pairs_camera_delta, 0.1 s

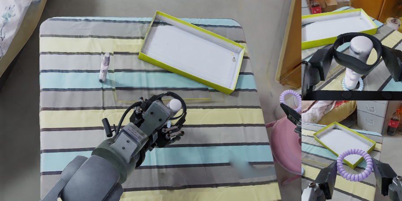R 318 4 764, -48 -58 66, 88 -36 32, 53. L 49 11 770, 49 -44 75, 76 63 -13, 65. Camera 850, 19 -34 -92

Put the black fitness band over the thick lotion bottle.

R: position x=+0 y=+0 z=+0 rotation rx=+0.0 ry=+0.1 rz=+0.0 grip=-11 | L: position x=-6 y=+11 z=+32 rotation rx=+0.0 ry=-0.2 rz=+0.2 grip=-11
